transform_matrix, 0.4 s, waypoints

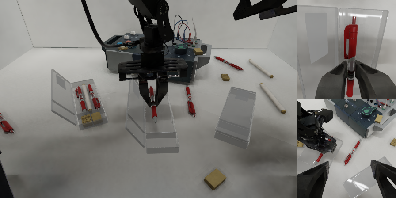R 211 -163 255, 60 41 -69, 49 -87 -9, 68. L 252 -1 47, 1 -2 -100, 5 -100 2, 9. Camera -104 13 312, 81 0 -59, -1 -100 0
right matrix: 0.639 0.487 0.595 0.211 0.282 -0.869 0.408 -0.163 0.715 -0.093 -0.692 0.255; gripper: 0.068
left matrix: 0.999 0.054 0.006 0.252 0.054 -0.998 -0.021 -0.001 0.005 0.021 -1.000 0.047; gripper: 0.009

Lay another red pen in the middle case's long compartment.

right matrix: 0.639 0.486 0.596 0.212 0.280 -0.869 0.408 -0.163 0.716 -0.094 -0.691 0.255
left matrix: 0.999 0.035 -0.003 0.247 0.035 -0.999 -0.003 0.000 -0.003 0.003 -1.000 0.029; gripper: 0.000
